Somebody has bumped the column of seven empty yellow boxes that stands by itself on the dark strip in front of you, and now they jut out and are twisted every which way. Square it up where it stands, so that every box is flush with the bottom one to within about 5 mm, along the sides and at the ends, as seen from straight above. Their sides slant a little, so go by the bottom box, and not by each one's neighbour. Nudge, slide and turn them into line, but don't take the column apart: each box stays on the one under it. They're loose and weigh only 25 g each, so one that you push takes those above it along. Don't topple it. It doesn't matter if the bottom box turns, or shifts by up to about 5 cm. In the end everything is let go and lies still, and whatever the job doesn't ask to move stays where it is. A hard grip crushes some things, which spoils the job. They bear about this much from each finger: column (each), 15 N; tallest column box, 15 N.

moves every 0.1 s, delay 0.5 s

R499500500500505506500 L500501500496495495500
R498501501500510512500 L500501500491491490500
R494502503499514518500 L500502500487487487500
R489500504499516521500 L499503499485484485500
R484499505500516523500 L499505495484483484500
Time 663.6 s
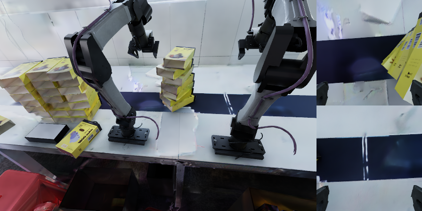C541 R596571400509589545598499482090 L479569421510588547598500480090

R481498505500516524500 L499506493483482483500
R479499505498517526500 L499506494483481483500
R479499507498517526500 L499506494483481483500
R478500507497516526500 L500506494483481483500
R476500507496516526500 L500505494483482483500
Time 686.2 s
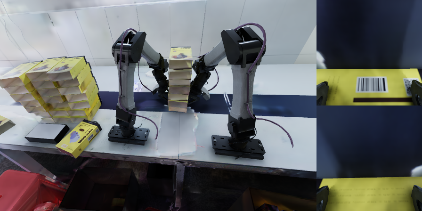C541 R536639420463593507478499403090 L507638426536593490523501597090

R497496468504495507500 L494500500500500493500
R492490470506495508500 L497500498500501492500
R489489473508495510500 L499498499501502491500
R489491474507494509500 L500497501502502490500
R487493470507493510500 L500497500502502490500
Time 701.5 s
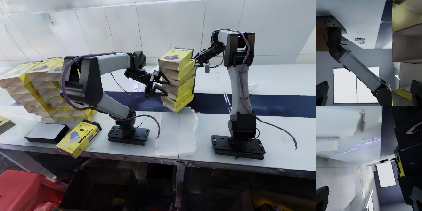C541 R542599456417554511476483405090 L503594385587547485518498598090

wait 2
R496500507503500499500 L502500502
R491498512505499497500 L504500504
R490498510505499497500 L506500506
R492503505502500498500 L507499509
R497513500498502499500 L508499511
R500513499497502499500 L508499511
R500506499 L508500511
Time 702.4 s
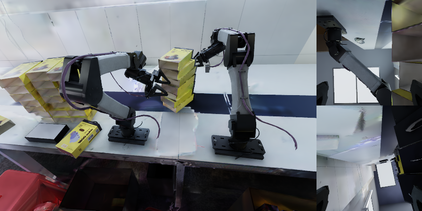C541 R541597457417555512476486404090 L504594385587547485518498598090

R500498499 L508500512
R499497498 L507500511
R498498497 L506500509
R507498507 L497499497
R515498517 L488500487
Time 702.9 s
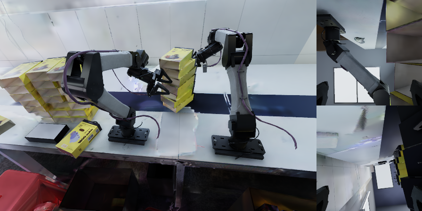C541 R538599458418556512478488403090 L506594388587547484519498598090

R515500516499501499500 L481503479501497501500
R513514506495501498500 L476509472500495502500
R511522494490502497500 L482525479499496505500
R510518496492502497500 L490534488499499506500
R510516499495502497500 L495534497499500507500
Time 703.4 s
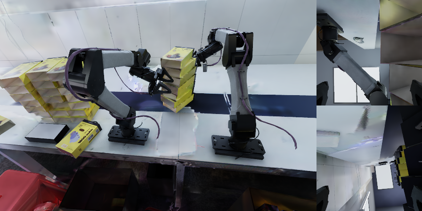C541 R538594460418556515477492403090 L507593389587546485519497598090

R509515500496502497500 L499532502501501506500
R509515501497502497500 L500526505503501505500
R509514501497502497500 L501524505503502505500
R509512501497502497500 L501520504503502504500
R506509500498502498500 L502514504503502503500
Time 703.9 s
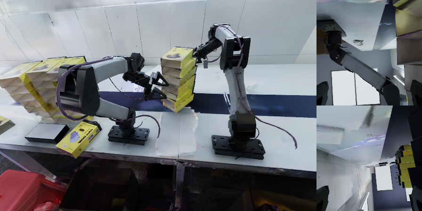C541 R539594461419558513478491403090 L501598382586549489515496599090

R503508497 L502509503
R502508495 L503504503
R502501496 L503502504
R500494497503502499500 L504500505
R500493500503502499500 L503500505
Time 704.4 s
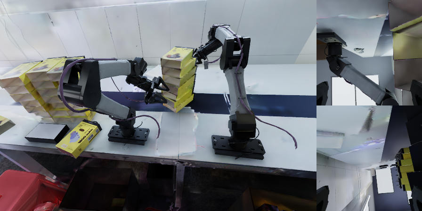C541 R540596461421560513477490403090 L502605385583554488517496599090

R500496501 L502499504
R501499502 L501500502
R502501501 L501500502
hold
hold
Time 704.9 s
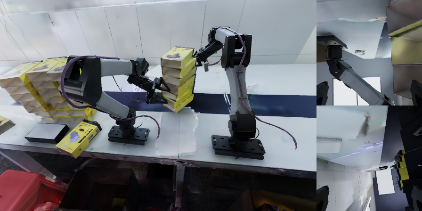C541 R540598458421560512476488404090 L503605386583555487518495598090

hold
R501498501
R501497501
hold
hold
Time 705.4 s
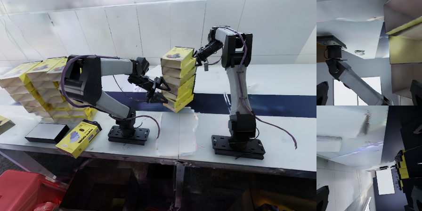C541 R540599458421561512476489404090 L503605386583555488518494598090

hold
R498500499500499500500 L502500500499499500500
R497500498500498500500 L504501500499498500500
R496500497 L503501500
R495500496 L502501501
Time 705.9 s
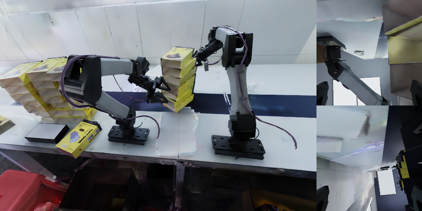C541 R540598458422561513475489404090 L504605386583555488518494598090

R494500495
R493500494
R493499495 L500502499
R493500495 L500502499
R493501495 L500502499
R493501495 L500502500
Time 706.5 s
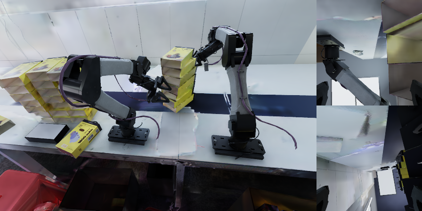C541 R540598458422561513475488404090 L505605387583555489517495599090

R492501494 L500502500
R492502494 L500502500
R492502494 L501502501
R493502495 L502502503
R501502505 L504502505
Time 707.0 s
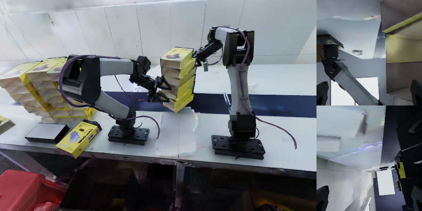C541 R539598456422561513476490404090 L505605387583555489516495599090

R509502514 L505502507
R510504515 L497501497
R511515511496499501500 L487500486
R514536503488500496500 L482513482501499502500
R516543504487502493500 L481525483501498505500
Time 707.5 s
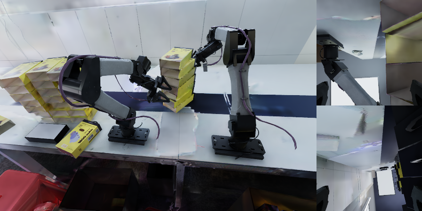C541 R537597455422561514476491403090 L505605387583555489516495599090

R515542503488502492500 L485529487499498506500
R511542496488501491500 L490526497500499507500
R508538494489501491500 L495521505502500506500
R505535493490500491500 L498520508503501505500
R505536493490500493500 L499519507502501504500
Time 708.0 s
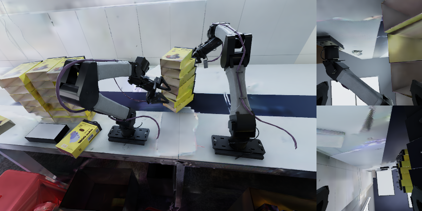C541 R540596461424563515475492403090 L503608384583556491515493599090

R502531494491500494500 L499515505502501503500
R498528492492500496500 L500507505502501502500
R495522491493500498500 L502501506503501501500
R493517491495500499500 L503499505
R492504494 L504497506
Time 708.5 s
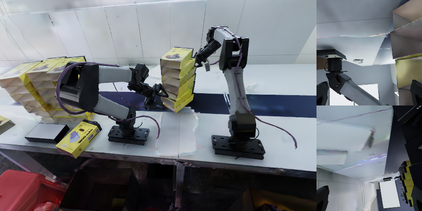C541 R543603460430571511473488404090 L501615384579561492515494599090

R492496495 L505495507
R494495498 L504494507
R496498500 L503495505
R498502501 L501496504
R499504500 L501497503
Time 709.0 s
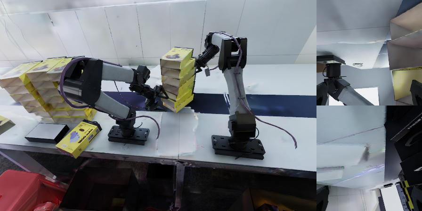C541 R542612456433574504472480406090 L501618385578563492515494599090

R499504499 L501497503
R499504498 L501497503
R499504498 L501497502
R499504499 L500498501
R499502499
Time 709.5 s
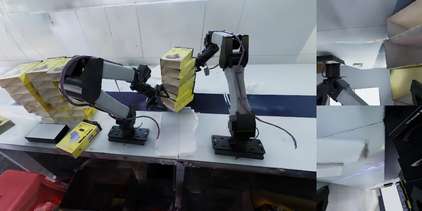C541 R541610456433574507472483406090 L502617386578563492516493599090

R499502500
hold
hold
hold
hold
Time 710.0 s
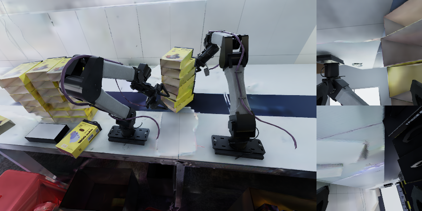C541 R541610456433574506472483406090 L502617387578563493516492598090

hold
hold
R498501499499499500500 L502500501
R496501498 L503500501
R495501497 L503500502
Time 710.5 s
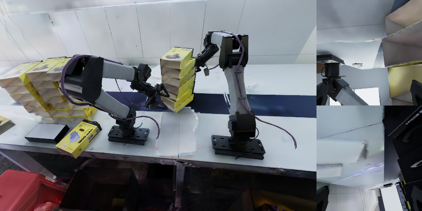C541 R540610456433574506472483406090 L502617387577563492516493599090

R494502495 L503499503
R495502494 L503498504
R496501494 L503498504
R496495496 L503499503
R495490496503499500500 L503499503
R496487497504499500500 L504499504
R496488497503499500500 L505499505
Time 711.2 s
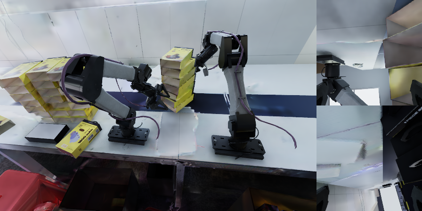C541 R539611455433574504473481406090 L502617387577563491516494599090

R506489506 L506499506
R514490515 L507499508
R516492517 L498498499
R515504510 L488497488
R517518500493501499500 L482503482502498500500
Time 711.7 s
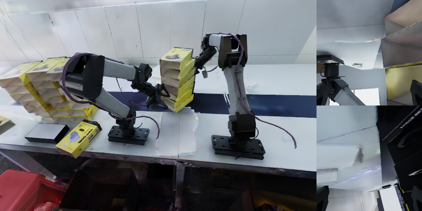C541 R538613453433574503473480406090 L503617388577563491516494599090

R516523500493501498500 L478513478501497503500
R513527498494501497500 L483529484499499505500
R511529498495501496500 L488535493499501506500
R509527496496500496500 L493531500501501505500
R508522499498500496500 L496527505504502504500
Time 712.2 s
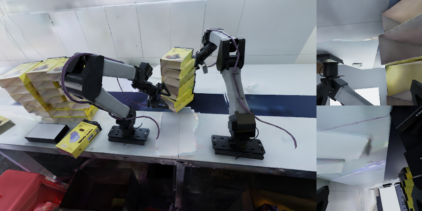C541 R540609459433574506473484405090 L503615388578562495515489598090

R508517501500500496500 L497522506506502503500
R507515501500501497500 L498519507506503503500
R507513500 L498516505505503503500
R505507499 L499510504504502502500
R502499499 L501505503503502501500
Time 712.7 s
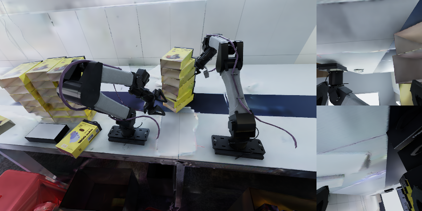C541 R542618457437577501472478407090 L498625383574567493515494599090

R499494497 L502502503
R497488497504501499500 L503501503
R495485497504500499500 L505497505
R496486500504500499500 L504497505
R498489501503500500500 L503498503
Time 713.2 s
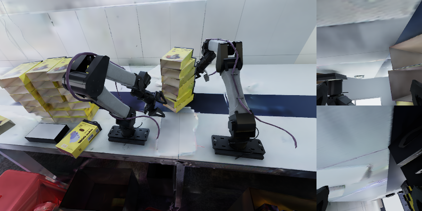C541 R543626456438579498471475408090 L498628386572569495517490598090

R501492500
R501492500
R501492500
R502492500
R501492500
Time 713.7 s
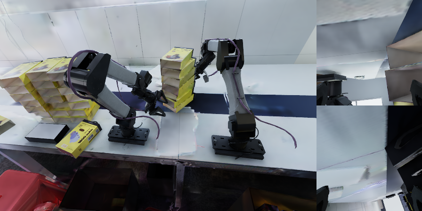C541 R541625455439579499471476407090 L499628387571570494518490598090

R501493501
R501496501
hold
hold
hold
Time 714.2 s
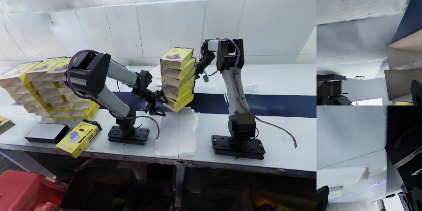C541 R541624455439579500470477407090 L500628388571570494518489598090

hold
R500501499 L501501501
R499501497 L503501503
R498500496 L504501504
R496498496 L505501505
R495496498 L506499507
R495497499 L506498508
R494498499 L506497509
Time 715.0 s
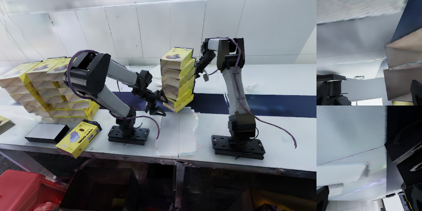C541 R541623454439579500470477407090 L500628388572570495518489598090

R494499499 L506497510
R494499499 L507497511
R494498499 L507496511
R495498499 L508496511502499499500
R495498498 L508495512503499498500
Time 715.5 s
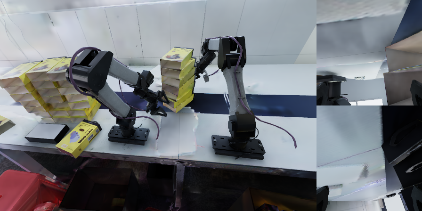C541 R541623453439579501469477408090 L501629388571570493518491598090

R500499502 L503495508503499498500
R505500505 L500495504503499498500
R508500507 L497495502503499499500
R510505508 L496496499
R512513506 L494499496
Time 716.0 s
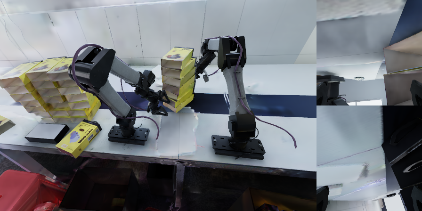C541 R540623453439579501470478407090 L503630389571570493518492598090

R513519505496499500500 L492502493
R513520504495499500500 L491503492
R514518504496500500500 L491503493
R512517502496500500500 L493503494
R510517500496500500500 L494503496
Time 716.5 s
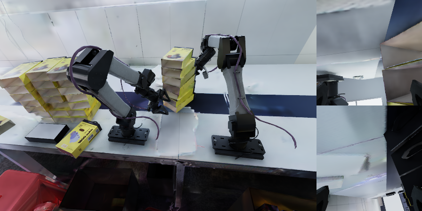C541 R540617456439579504470482406090 L503627390572569495518488598090

R508517500497500500500 L495504496
R508517501497500500500 L496503497
R508518501497500500500 L496503497
R508518501497500500500 L497502497
R507515501 L498501498
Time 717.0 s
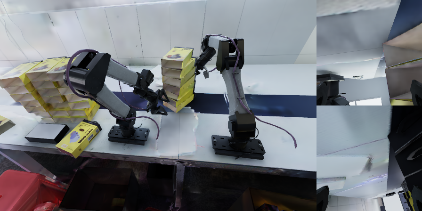C541 R542618457439579503471481406090 L501627389572569496517488598090

R505510501
R502502501
R499497500
R499497500
hold
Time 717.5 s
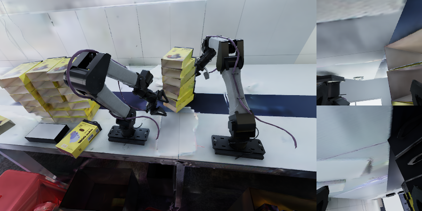C541 R543621457439579501471479407090 L500628388571570495517489598090

R499499499
hold
hold
R514501496502503499500 L499501497
R528503492503506498500 L497503495500499502500
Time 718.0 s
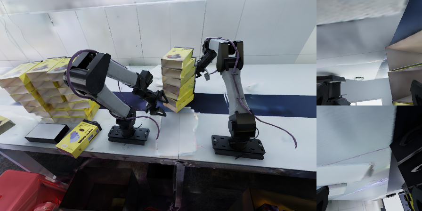C541 R544623457439579501471478407090 L500628388571570495517489598090

R528500493504506498500 L496503495
R526495492510505497500 L497506496500499503500
R518497486514503496500 L499510497499500504500
R514503474513502495500 L499513498499500505500
R510500487514501496500 L500511501500499505500
R509502491515501495500 L500511502501499505500
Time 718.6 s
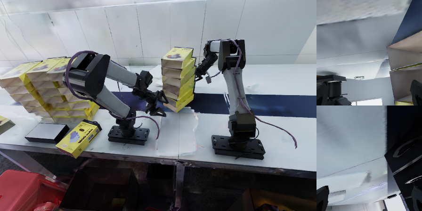C541 R549628452439580498467473410090 L500628387572570496518488598090

R509506487515501495500 L501512502501499505500
R510511475513502495500 L501514502501499505500
R509505485512501495500 L501512502501499505500
R504504488514500495500 L501511503502499505500
R498506486515498495500 L502511504502499505500
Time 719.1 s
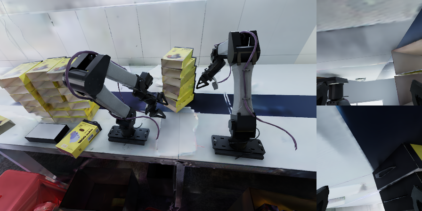C541 R554630442442581506463480409090 L500631386570571494518490598090

R495509477513497495500 L501513504501499505500
R497504487512497495500 L500511503501499504500
R488499500512495496500 L501510504502499504500
R482496506510493497500 L501508503502499505500
R478496504509492497500 L501509503502499505500
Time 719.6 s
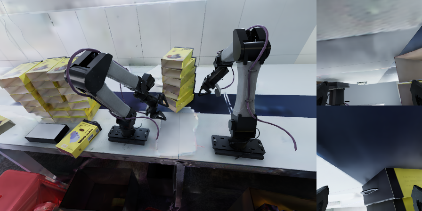C541 R555636430445583511462487409090 L500633385568573494520490598090

R481496502507493498500 L500508503502498505500
R486496501506494498500 L500508503501498504500
R490495499505497498500 L501507504501498504500
R491495497505498498500 L502506506501498504500
R491495496504499499500 L504505507501499503500
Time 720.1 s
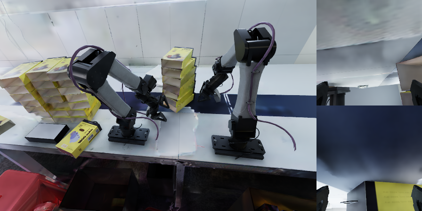C541 R551639423447583515466495406090 L501636385566575493521490597090

R491495496504499499500 L505503509501499502500
R492495497504500499500 L507501511502498502500
R494495498503501499500 L507498511503498501500
R496495500503501499500 L507498511503499501500
R497495502503501499500 L505499509503499501500
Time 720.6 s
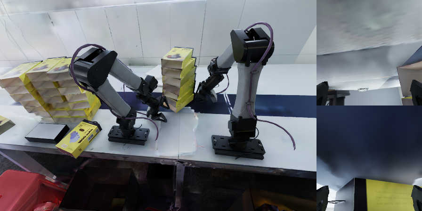C541 R546639421447584513472497404090 L501638385564577493521491597090

R497495502503501500500 L504499509503499501500
R497495502503501500500 L504499508503499501500
R498495502503501500500 L503499507502499502500
R498496502 L503499507
R499497502 L502499505
